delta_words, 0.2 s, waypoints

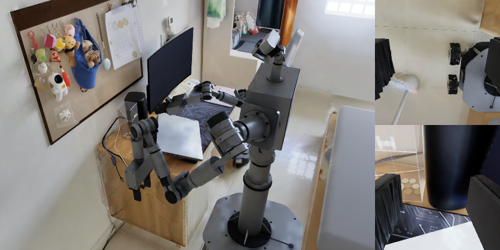R -161 933 1523, -89 39 21, 23 0 97, 49. L -183 949 915, 0 100 -1, 37 1 93, 72. Camera 1098, 0 56 83, 100 0 0

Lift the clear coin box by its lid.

R left 33 down 9 near 33 tipaway 3 cw 1 tipleft 11 close 5 L right 0 tipaway 0
